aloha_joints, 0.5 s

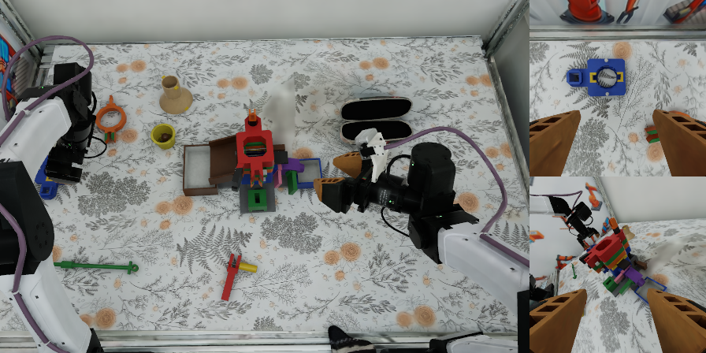R joints 11 83 32 24 -47 6, 329 -119 147, 46 83 -31, 72 -55 -43, 75. L joints 4 120 92 -53 -27 -80, 423 412 61, 9 45 -89, 100 -6 7, 89. Camera 5 -2 845, 42 0 -91, -1 -100 -1
[0.067, 2.098, 1.601, -0.924, -0.469, -1.400, 0.96, 0.186, 1.449, 0.560, 0.424, -0.826, 0.103, 0.81]

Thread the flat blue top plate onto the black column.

[0.069, 2.126, 1.622, -0.985, -0.513, -1.412, 0.97, 0.183, 1.475, 0.562, 0.424, -0.847, 0.094, 0.80]
